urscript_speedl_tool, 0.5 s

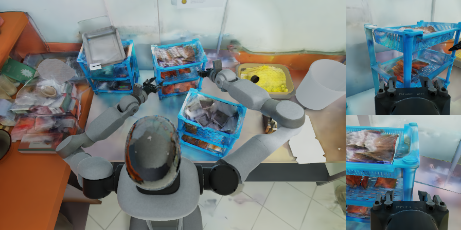R 186 961 898, -26 59 76, 95 1 32, 55. L -79 972 830, 48 29 83, 87 0 -50, 55. Camera 1193, 0 86 51, 100 0 0

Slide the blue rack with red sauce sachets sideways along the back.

speedl(in_tool([0.001, 0.001, 0.024, 0.00, 0.00, 0.00]), a=5) # right
rq_move(219) # right
speedl(in_tool([0.001, 0.000, 0.024, 0.00, 0.00, 0.00]), a=5) # left
rq_move(221) # left
